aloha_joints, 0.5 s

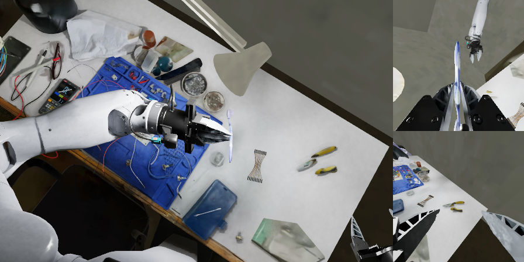R joints 6 44 -33 -118 46 0 32, 278 -395 219, 77 34 -55, 48 -87 14, 82. L joints 53 -36 -16 -97 6 -51 5, 338 -25 271, 7 -99 16, -58 -17 -80, 11. Camera 155 -15 965, 24 8 -97, 33 -94 0
[0.923, -0.636, -0.280, -1.686, 0.107, -0.882, 0.085, 0.13, 0.097, 0.768, -0.579, -2.058, 0.799, -0.006, 0.560, 1.00]

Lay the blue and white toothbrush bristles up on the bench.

[0.923, -0.636, -0.280, -1.686, 0.107, -0.882, 0.085, 0.00, 0.049, 0.309, -0.543, -2.015, 0.529, -0.359, 0.401, 1.00]
